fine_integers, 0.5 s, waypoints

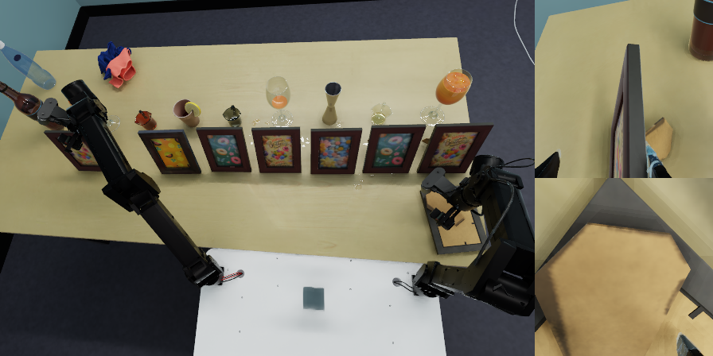R 214 -382 28, 2 3 -100, 71 -71 -1, 82. L 387 754 185, -11 84 -54, 98 -1 -22, 53. Camera -14 11 943, 33 14 -93, 5 -99 -13
21411,-38185,2763,-28827,-11906,-498,8181,38653,75357,18500,-16690,-14603,-6737,5252

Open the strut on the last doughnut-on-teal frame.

21444,-38195,2573,-28832,-11908,-512,8189,39814,75421,22717,-15684,-14741,-8391,5244
